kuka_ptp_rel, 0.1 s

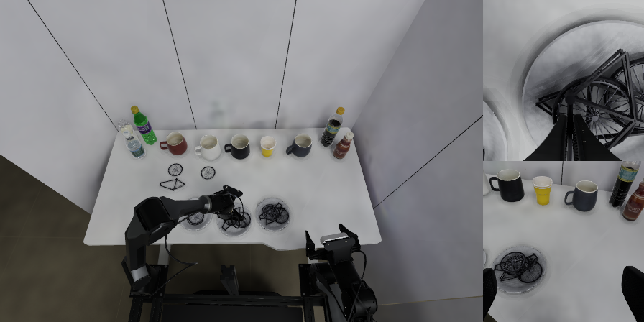R joints 2 -1 -30 2 63 -9, 102 -285 273, 88 12 -47, 17 -98 8, 100. L joints -54 113 -65 12 43 -41, 229 30 35, 10 1 -99, -39 -92 -5, 4. Camera -122 -43 1077, 51 1 -86, 1 -100 -1

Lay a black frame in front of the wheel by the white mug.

L: PTP_REL {A1 -0.08, A2 -0.99, A3 -1.14, A4 -0.31, A5 2.09, A6 0.36}
L: GRIP(0.0)
